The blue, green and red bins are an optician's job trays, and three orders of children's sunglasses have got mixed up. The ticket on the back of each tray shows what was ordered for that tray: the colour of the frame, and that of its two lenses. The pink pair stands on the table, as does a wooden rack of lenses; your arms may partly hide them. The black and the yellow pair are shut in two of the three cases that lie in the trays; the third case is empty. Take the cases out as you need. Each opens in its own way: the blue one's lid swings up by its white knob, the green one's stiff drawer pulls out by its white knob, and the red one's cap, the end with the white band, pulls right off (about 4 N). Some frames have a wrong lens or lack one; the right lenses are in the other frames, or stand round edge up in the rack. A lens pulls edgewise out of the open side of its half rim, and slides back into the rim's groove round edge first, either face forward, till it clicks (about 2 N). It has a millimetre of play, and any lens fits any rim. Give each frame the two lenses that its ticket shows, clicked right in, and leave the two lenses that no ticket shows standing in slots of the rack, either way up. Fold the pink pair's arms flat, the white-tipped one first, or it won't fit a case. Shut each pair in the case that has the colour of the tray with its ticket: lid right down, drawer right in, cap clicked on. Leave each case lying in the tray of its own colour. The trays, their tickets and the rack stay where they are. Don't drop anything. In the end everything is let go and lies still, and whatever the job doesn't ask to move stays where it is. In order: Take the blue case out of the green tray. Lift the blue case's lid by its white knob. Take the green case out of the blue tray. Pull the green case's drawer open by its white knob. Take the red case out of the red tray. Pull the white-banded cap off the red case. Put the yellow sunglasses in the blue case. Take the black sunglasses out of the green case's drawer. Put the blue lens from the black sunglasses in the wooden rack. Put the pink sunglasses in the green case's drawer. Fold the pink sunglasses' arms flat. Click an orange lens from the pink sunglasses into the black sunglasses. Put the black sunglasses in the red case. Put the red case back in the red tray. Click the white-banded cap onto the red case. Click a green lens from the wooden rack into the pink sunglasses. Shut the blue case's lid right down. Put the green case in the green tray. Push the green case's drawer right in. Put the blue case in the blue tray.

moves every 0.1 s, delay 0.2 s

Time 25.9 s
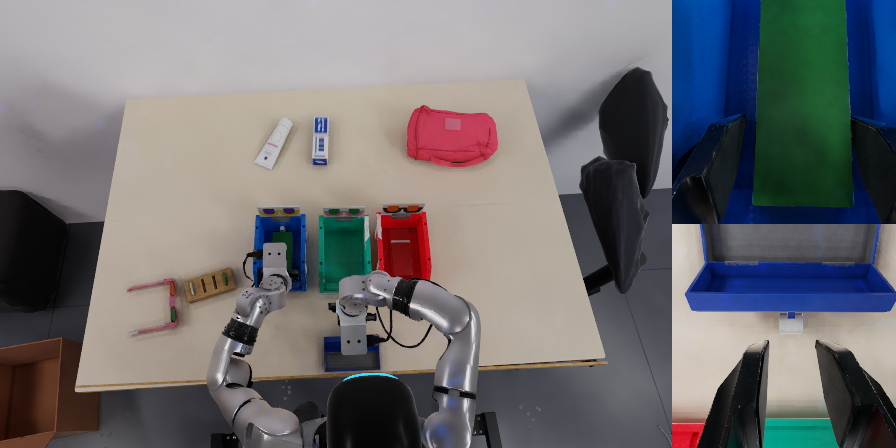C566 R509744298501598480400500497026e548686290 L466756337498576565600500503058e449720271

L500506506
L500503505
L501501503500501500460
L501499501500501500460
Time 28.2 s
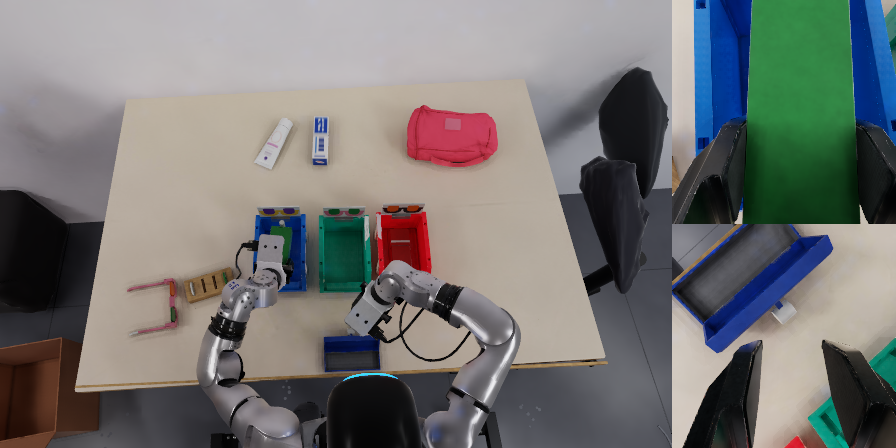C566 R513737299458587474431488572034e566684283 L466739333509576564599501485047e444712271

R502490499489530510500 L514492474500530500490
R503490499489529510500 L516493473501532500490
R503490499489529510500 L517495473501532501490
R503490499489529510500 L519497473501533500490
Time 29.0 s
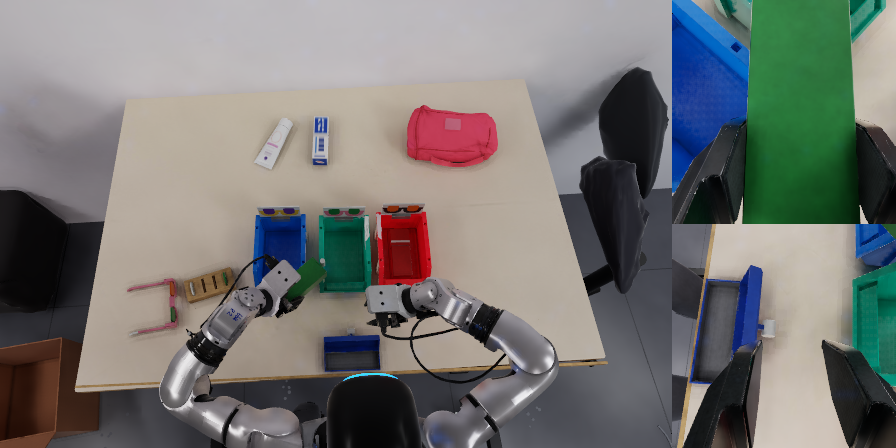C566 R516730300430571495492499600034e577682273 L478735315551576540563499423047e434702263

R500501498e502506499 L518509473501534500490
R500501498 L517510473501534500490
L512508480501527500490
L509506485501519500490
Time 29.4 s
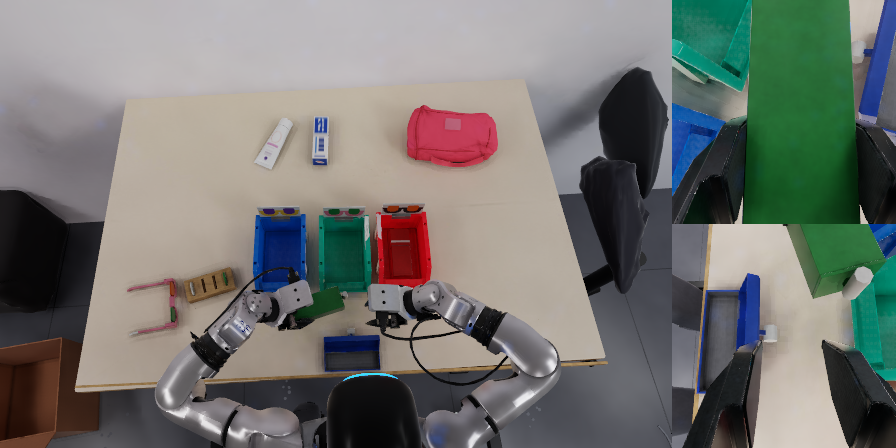C566 R516730300428570497498502600034e578683273 L486738305563576516526498403047e434700262

L503504494501509501490
L500502498501504500490
hold
hold
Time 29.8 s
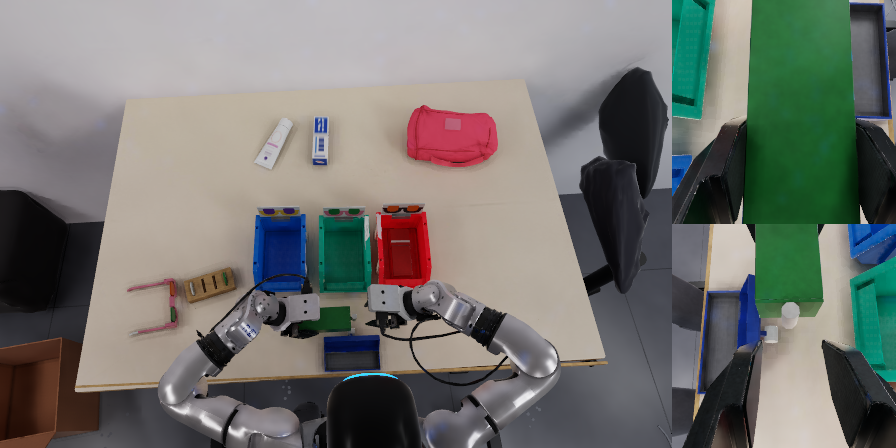C566 R516730300429570497497502600034e578684272 L489739300565576502504499400047e434701264

L498500502
L498500502
L498500501
L499500501
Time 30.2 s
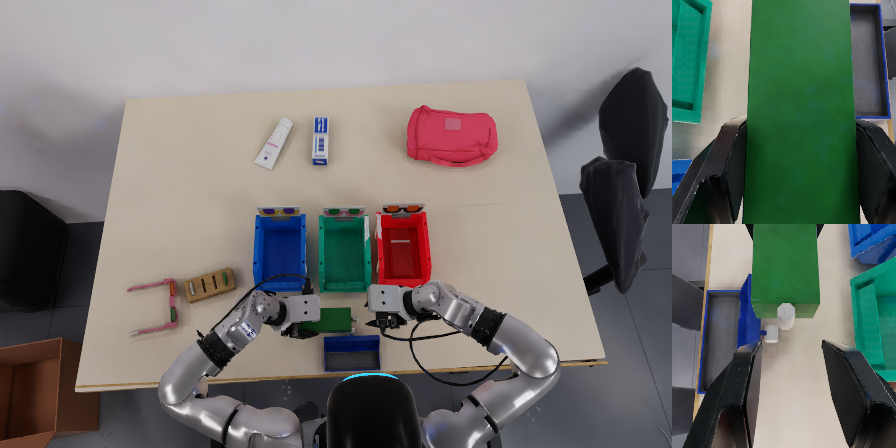C566 R516730300429570497497502600034e578684272 L489739300565576501503499400047e434701264

hold
hold
hold
hold
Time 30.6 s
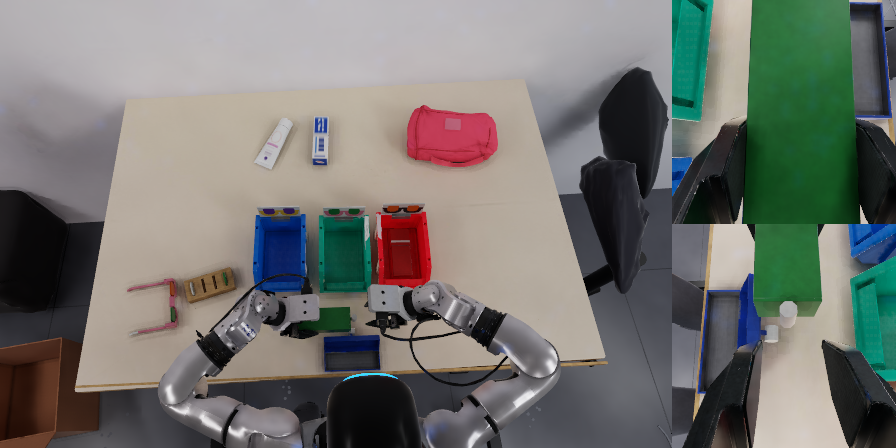C566 R516730300429570497497502600034e578684272 L489739300566575502503499400047e434701264

R494504499500500500488
R490508499500500501488
R489509499500500501494
R491507499
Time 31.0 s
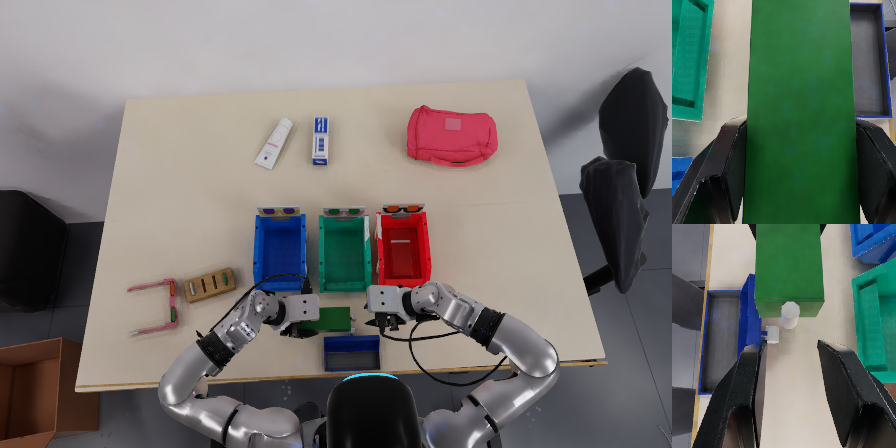C566 R514731299429570497497502600023e578684273 L489739300566575502503499400047e434701264

R492506499
R492507499
R495505499
R496505500
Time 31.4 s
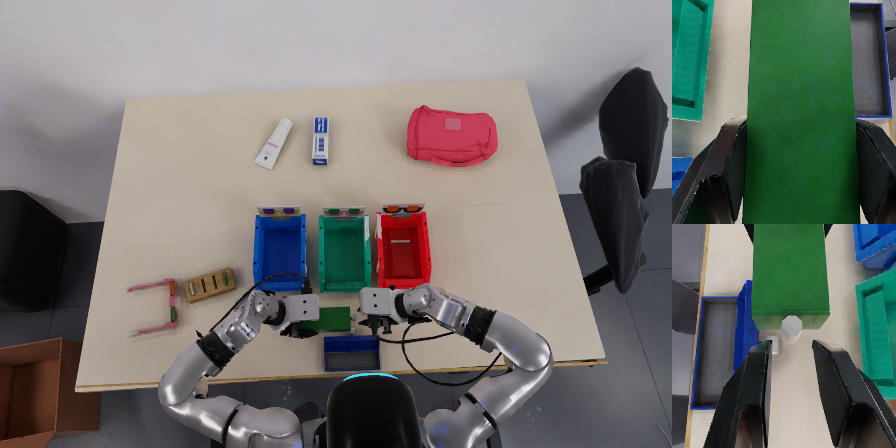C566 R511733299428570497497501600023e576686275 L489739300566575502503499400047e434701264

R495506500
R494507499
R496505500
R498503501500501500477
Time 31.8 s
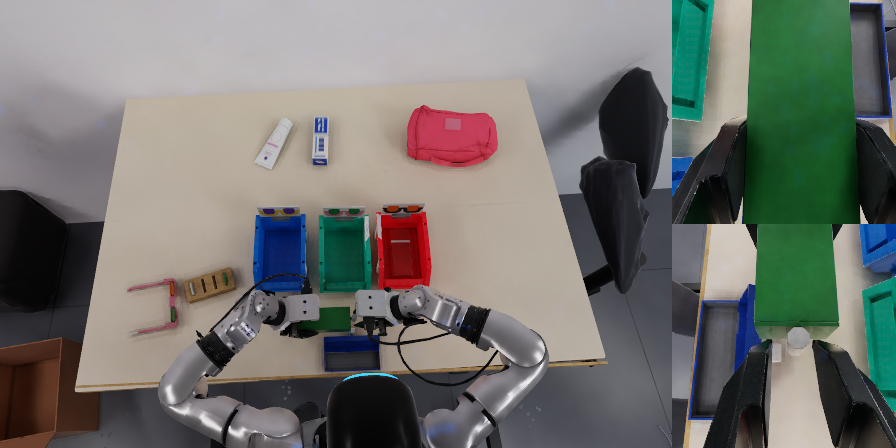C566 R509735299428569496496501600023e575687276 L489739300566575502503499400047e434701264

R500502501500501500477
R500501500500500500490
R500501499499500500490
R500501499499500500490
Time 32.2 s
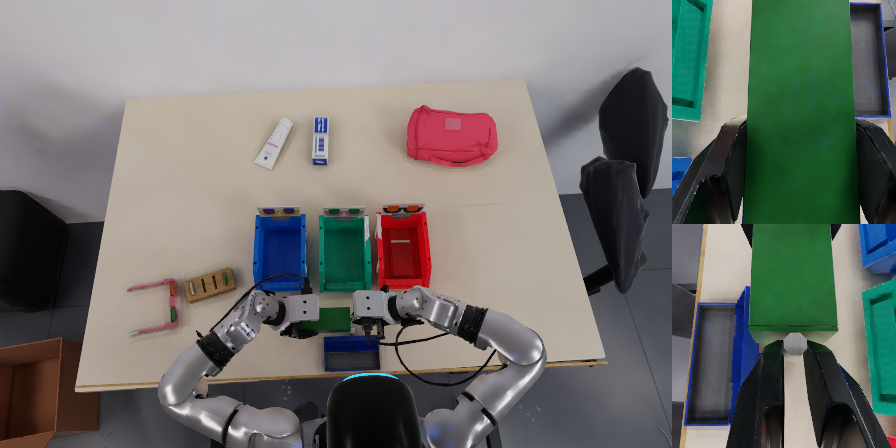C566 R509736299428569497497501600011e575687277 L489739300566575501503499400047e434701264

hold
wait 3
R508501500 L496500500
R515501500 L491500500
R521501500 L488500500
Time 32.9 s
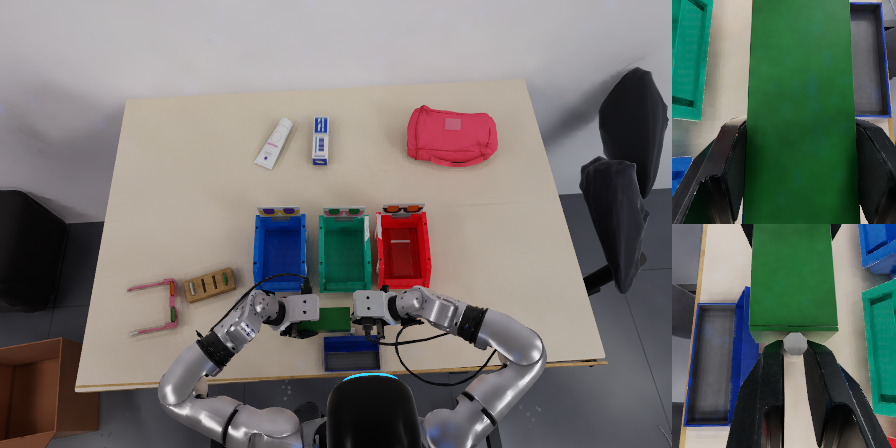C566 R509736299428569497497501600011e575687277 L489739300566576501503499400047e434701263

R521500501 L487499500
R521500501 L487499501
R521500501 L487499500
R514500501 L492500501
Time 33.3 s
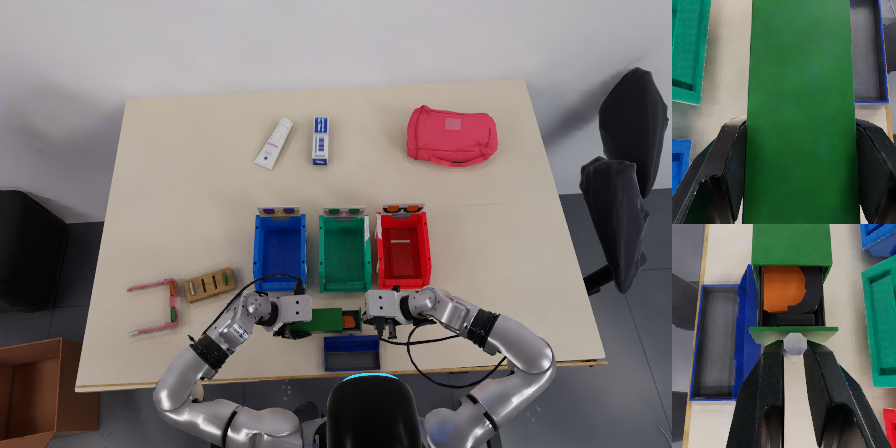C566 R515736299428569497497502600011e578687273 L485740300566575501503499400047e433700261

R513500501 L493499500
R513501501 L493500500
R514501500 L492500500
R509500500 L495499500
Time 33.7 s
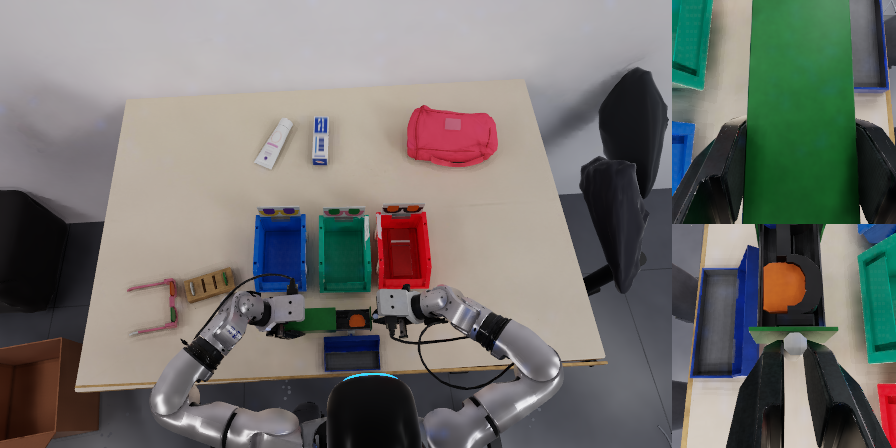C566 R521736299428569497497502600011e580686270 L482739300566576502504499400047e432699259

R508500500 L495499500
R509500500 L495500499
R510501500 L495500499
R510500500 L495499500
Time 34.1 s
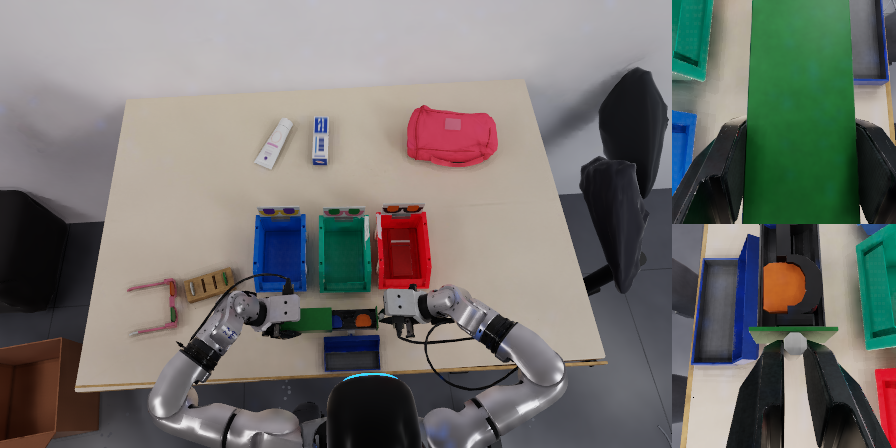C566 R524736300428569497497501600011e581686268 L480739300566576502503499400047e432698258

R510500500 L494499500
R507500500 L496500500
R504501500 L498500499
R502501500
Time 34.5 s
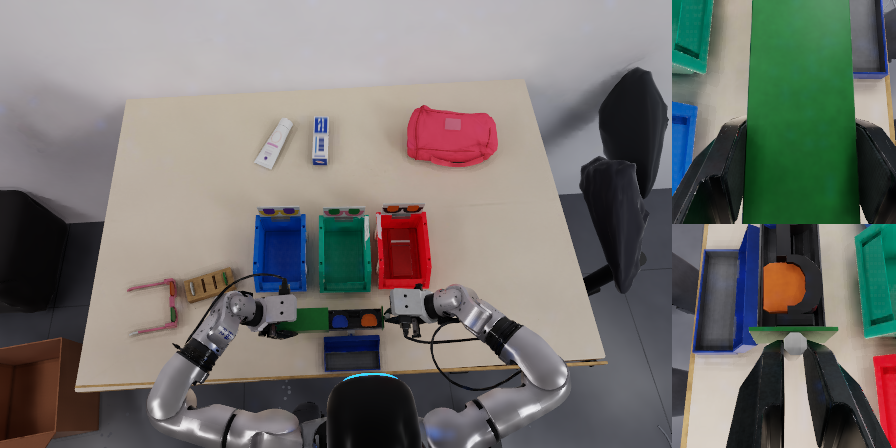C566 R527736300428569497497501600011e582686267 L478739300566576502503499400047e432698258

R502501500
R502500500
hold
hold
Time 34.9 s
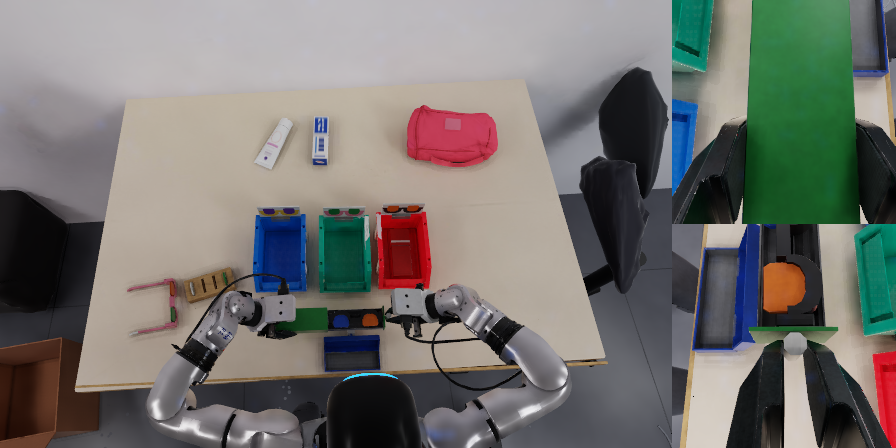C566 R527736300427569497497501600011e582686267 L478739300566575502504499400047e432698257

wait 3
R500501500500500499514
R499501500500500499512
R499500501501501500508
R497498500
R496498500
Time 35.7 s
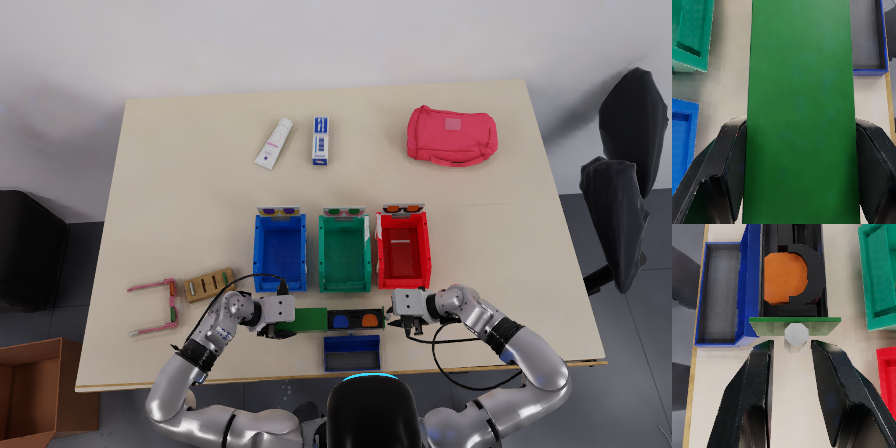C566 R528736300429570496497502600021e582686267 L478739300565576502503500400047e431697257

R495498500
R496498500
R497498500
R498499500
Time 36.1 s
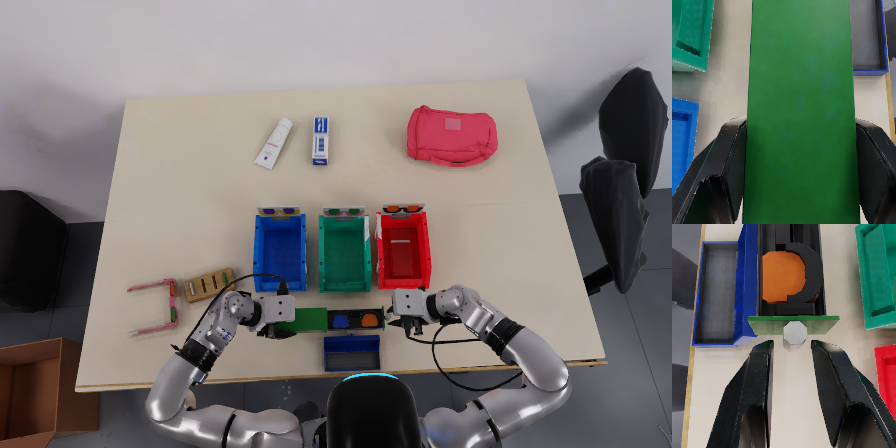C566 R528736300428570497498501600021e583686266 L478739300565576502503500400047e431697257

hold
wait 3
R511489501
R521478501
R517482501
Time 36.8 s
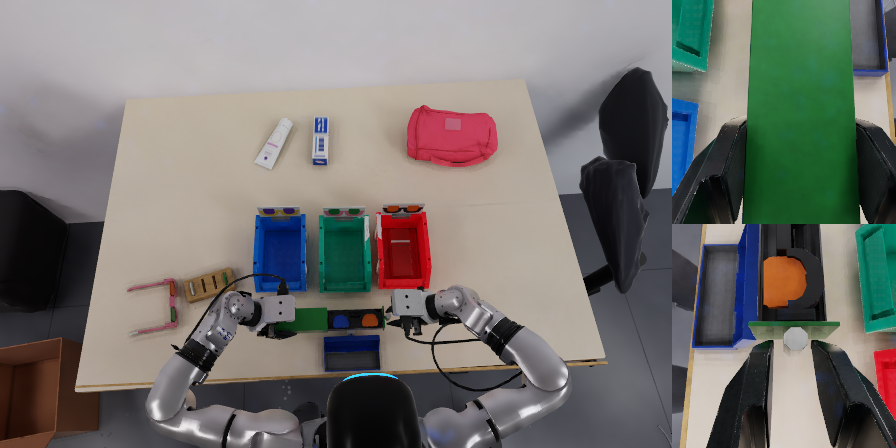C566 R528735299428570497497501600021e583685266 L478739300566576502503500400047e432698257

R508492501
R501498500 L496511507500493500490
L491522514500487500490
L491530513500488501490
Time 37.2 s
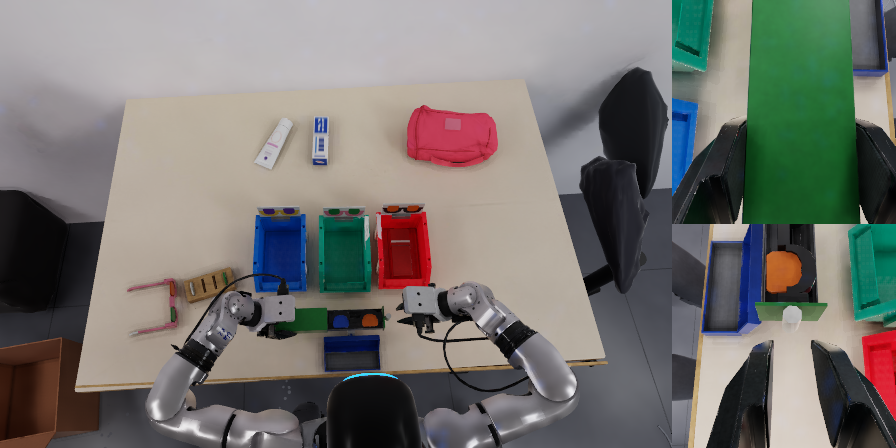C566 R532731300428570497496500600021e584684263 L478740300566575502504499400047e432698257

L493529508500493502490
L497525503
L498520502
L498515501
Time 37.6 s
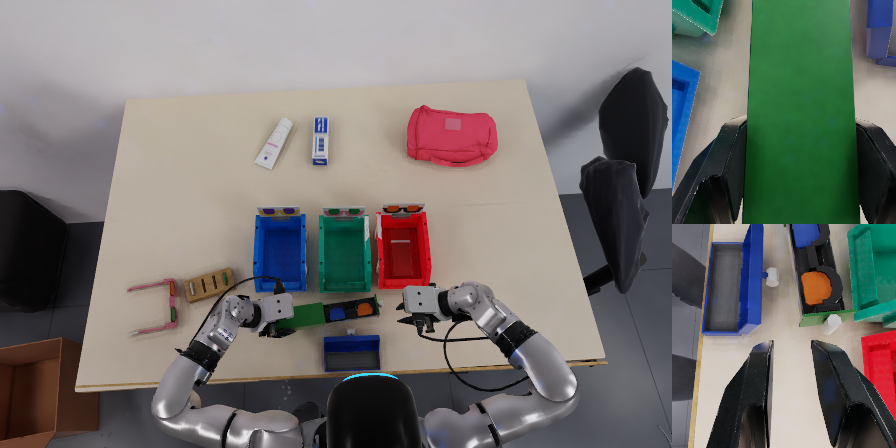C566 R532731300428570497497500600021e584684263 L476749303565576509516498401047e432703257

L498512501
L499510501
L499509500
L499509500
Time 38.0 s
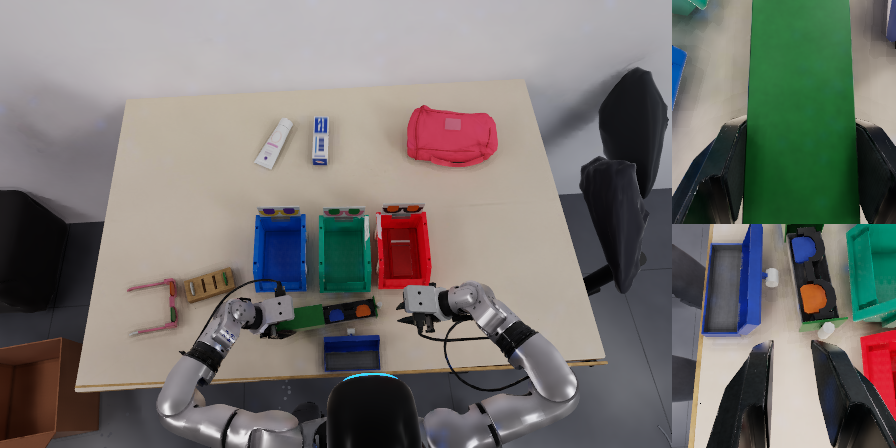C566 R532731300428569497497500600021e584684263 L475755303564576509516498401047e433706258

L499508500
L500507500
L500507500
L500504500
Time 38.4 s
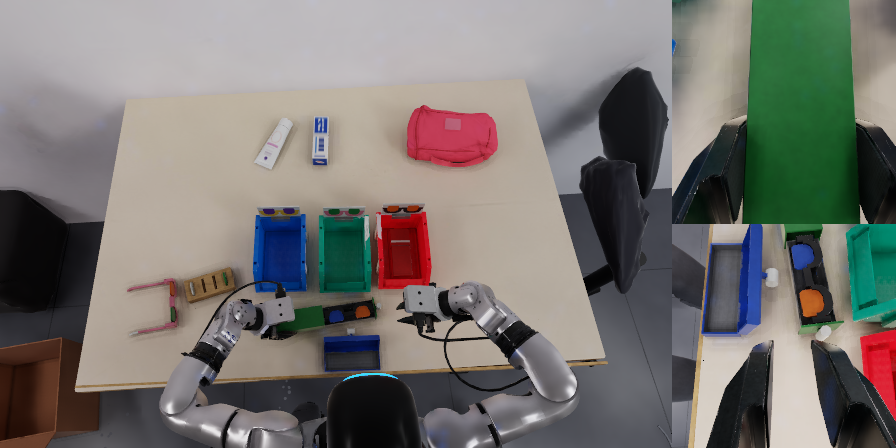C566 R532731300428569498497500600021e584684263 L475758303564576509516498401047e434707258

L499502500
L499501500501500500514
L499501500501500500512
L499501500500500500510
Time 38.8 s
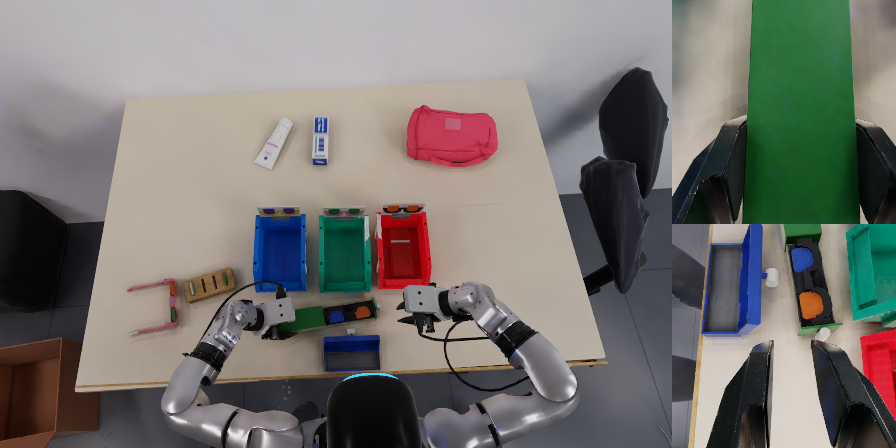C566 R532731300428569498497501600021e584684263 L476759303565576510516499401048e434708258

L499500500
hold
hold
hold
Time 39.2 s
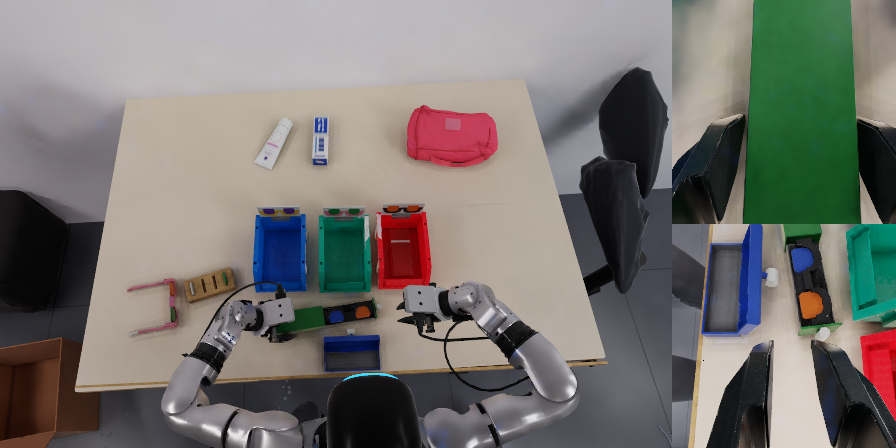C566 R532731300428569498497501600021e584684263 L475759303565576510517499401058e434708258

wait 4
R501502504499507500540 L494490499
R502503509499514500540 L488481498
R502506514500522500525 L486474498
R502508517500527500506 L488472498
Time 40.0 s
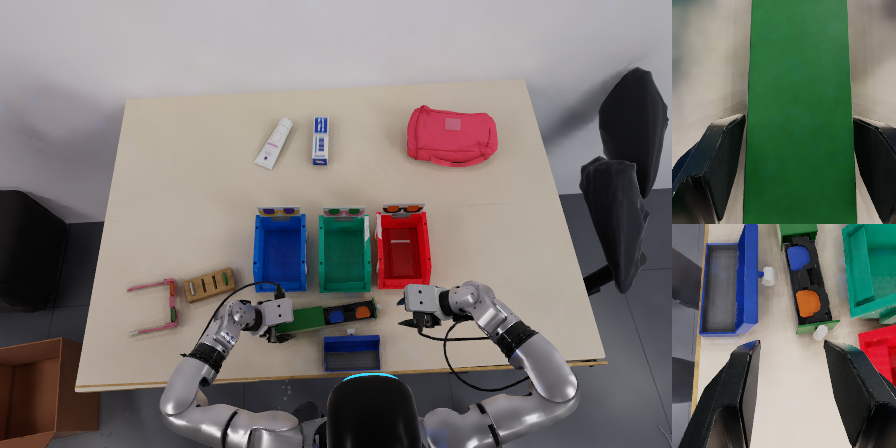C566 R533731302428570503505501600055e584684263 L473756303563577510516500401058e433706257

R503509518499530500500 L493481499
R504509518499531500500 L498491500
R504509518499532500500 L501498500
R504509519499532500500 L500499500
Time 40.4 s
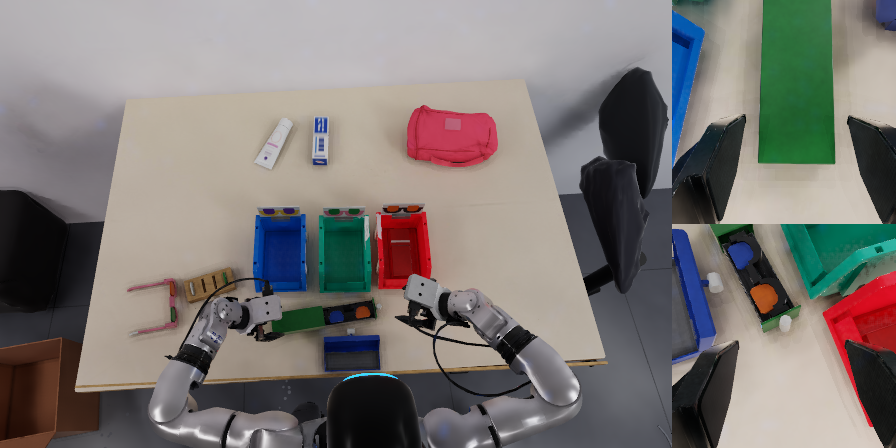C566 R534734309434570528540501592061e584684262 L469750303564576510516499401058e431701256

R503509518499531500500
R503509518499531500500
R504509518499531501500
R504508519499531501500
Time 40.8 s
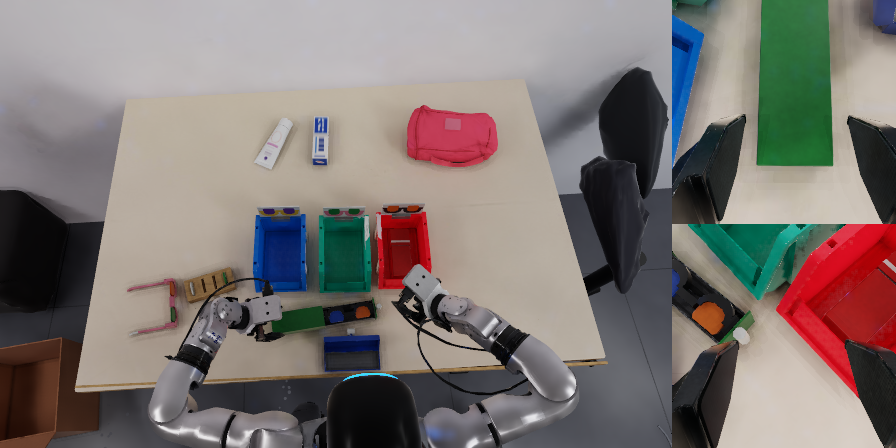C566 R535737316451570552573500569061e583685264 L470750302564576510516499401058e431701255

R505507520500532501500
R506506521501532500500e493535514
R508506521501533500500e490557511
R507498524503532500500
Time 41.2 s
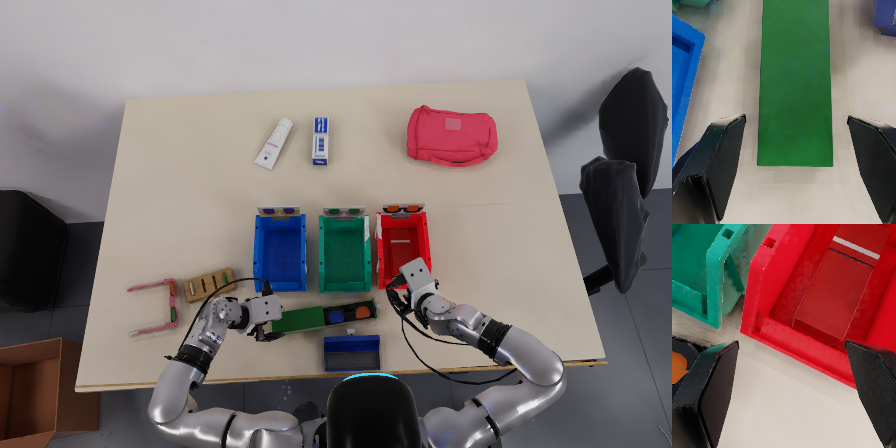C566 R536742321471572563591501541061e581690269 L470750302565576510516499401058e431701255

R507484528507526499500
R508487521506520499500
R506494510503511499500
R503496505502504499500
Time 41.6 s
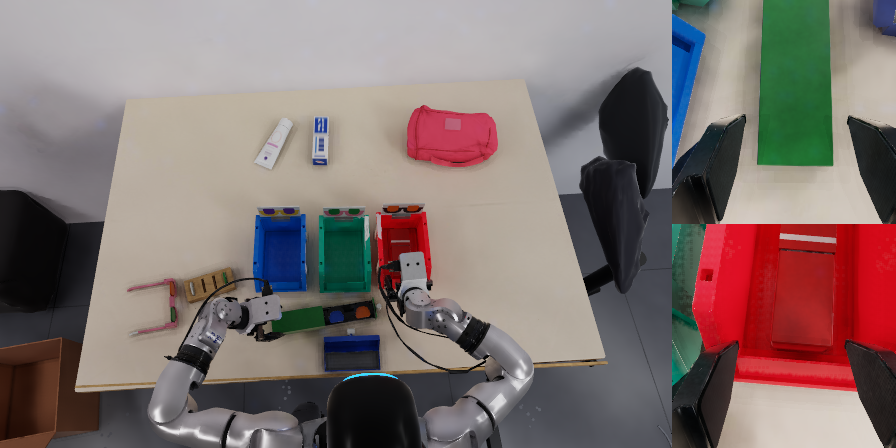C566 R537744328496572569600501505061e576707273 L470750302565576510516499401058e431701255

R501497502
R499497502
R498496502
R498496502
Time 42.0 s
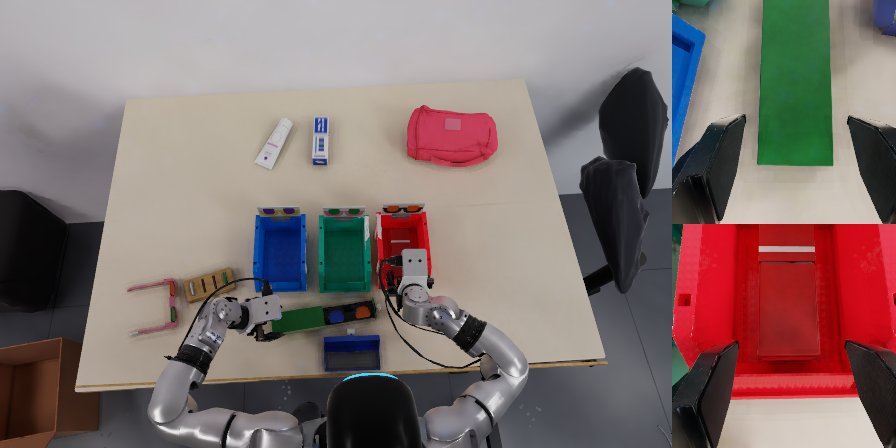C566 R539744329500572569600500500061e575708273 L470750302565576510516499401058e431701255

R498496501
R498497501
R498498500
hold
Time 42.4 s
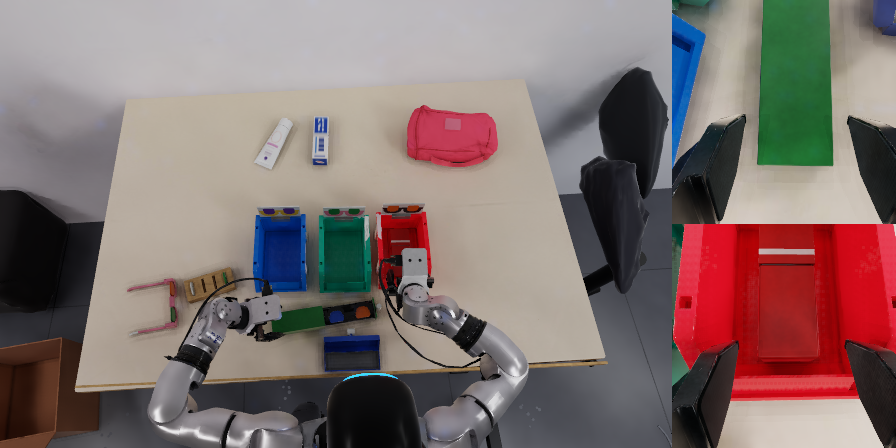C566 R538744329499572570600500501061e575708273 L470750303565576510516499401058e431701255

hold
hold
hold
R501510508496501500495
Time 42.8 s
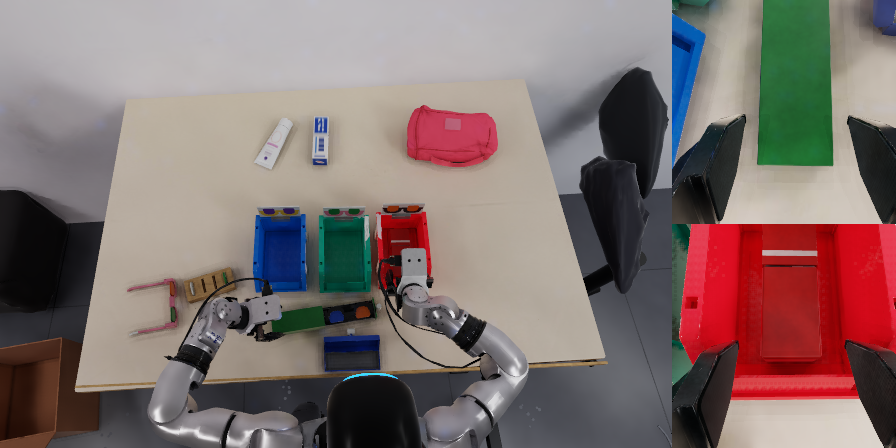C566 R538743329499571570600500501061e574708274 L470750303565576510516499401058e431701255

R501519514493501500495
R503519512493501500500
R506519511494501499500
R505516511495501499500e487512505
R504516511495500498500e485514505
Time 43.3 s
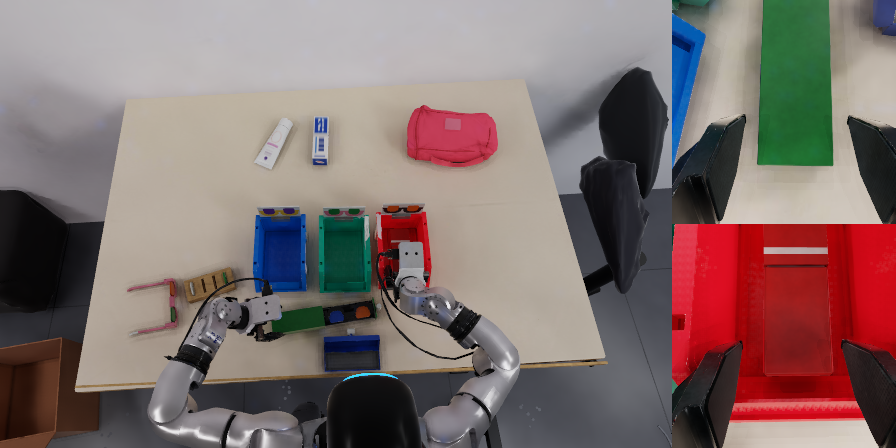C566 R537748333499576565600502500056e571709277 L470750302565576510516499401058e431701255

R506511509497501499500
R508508508
R505508507
R503508506
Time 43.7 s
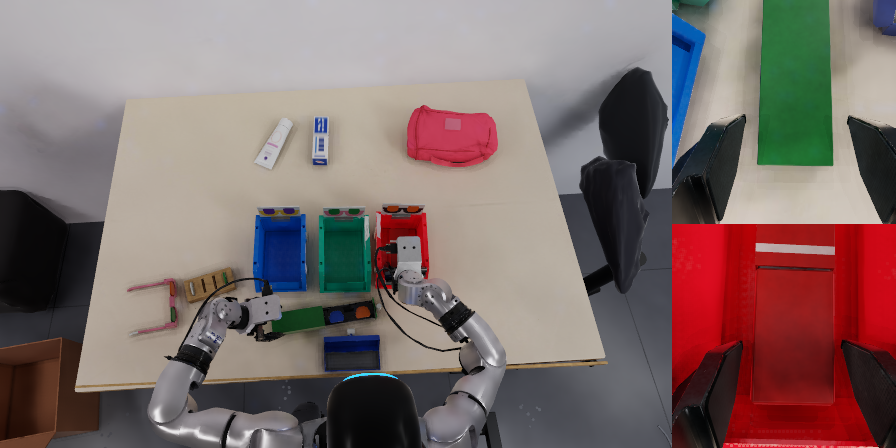C566 R537753336499579562600501501056e568712278 L470750302565576510516499401058e431701255

R502507506e492509501
R502507506e491510501
R504507506
R506505504
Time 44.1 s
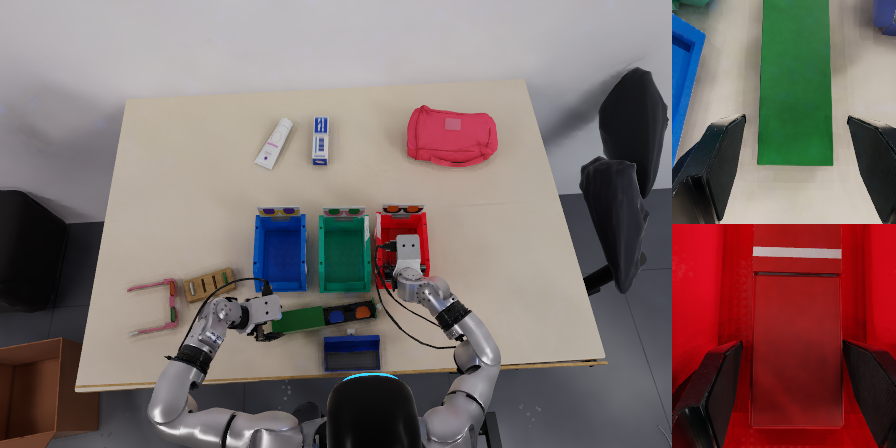C566 R537755338498579562600502501056e565713279 L470750302565576510516499401058e431701255

R503504501499500499460
R501502500499500499460
R501502500500500499460
R501502499500500499460
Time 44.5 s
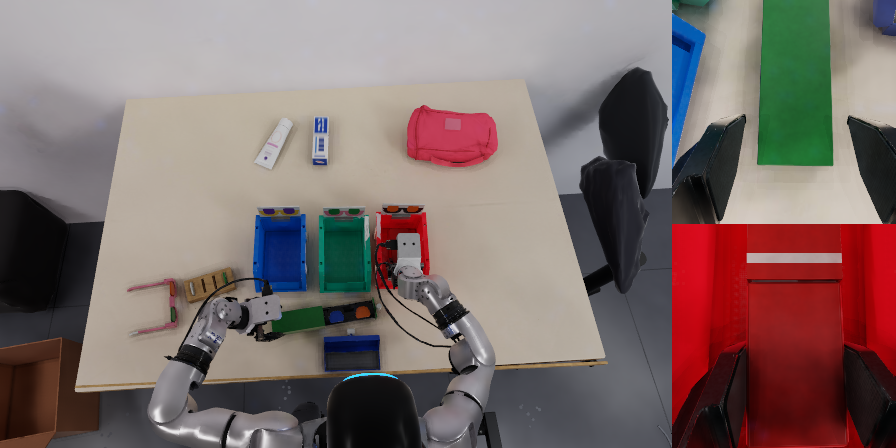C566 R538756339499579562600501500045e564715279 L470750302565576510516499401058e431701255

R501502499500500499460
R500502499
hold
hold
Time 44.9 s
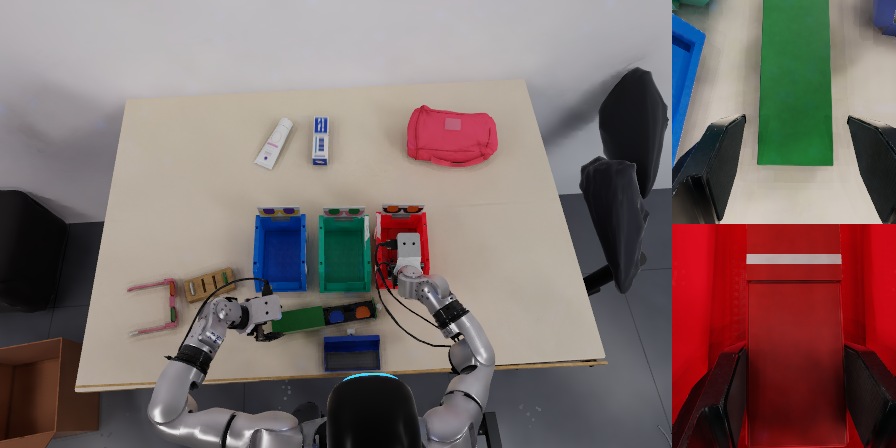C566 R538756340500578562600501500045e564715279 L470750303565576510516499401058e431701256

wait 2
R500495499 L510490500501502498508
R500489499 L519480500501503496508
R500478499 L532465499501505493500
R499467501501499502490 L539457499500506491500
R497459503502499503490 L543454498500507490500
R496458503502499503490e496494506 L544454497499507490500
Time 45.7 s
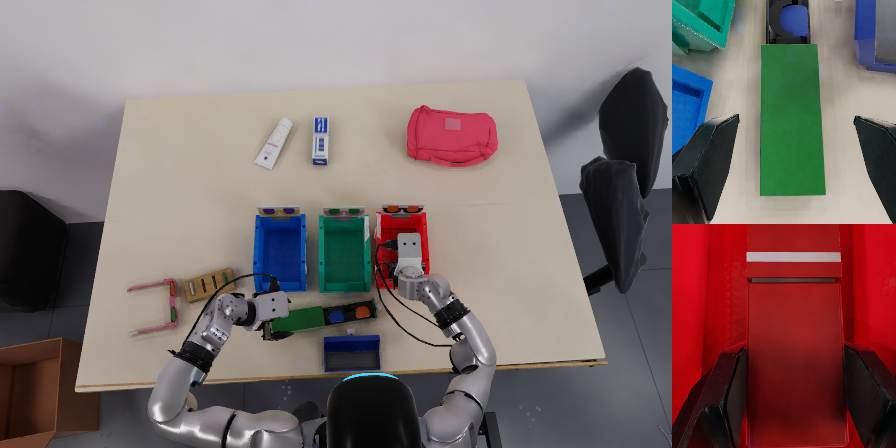C566 R539752339502579561600498500045e564714279 L479739303570571508511500401065e432699258

R496466497506500503490e498506498 L535465496499505492500
R498473492511500503490 L525475496498503494500
R497478485512493502490 L513489498498502497500
R489477482512485503490 L507495499
